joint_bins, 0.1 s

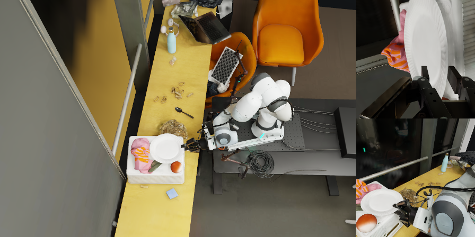R joints 58 11 -27 -148 -154 128 97, 534 229 197, 95 13 -30, -32 18 -93, 30. Camera 509 979 2082, 3 -45 -89, -100 -7 -1

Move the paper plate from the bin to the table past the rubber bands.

128 128 128 128 128 128 128 90
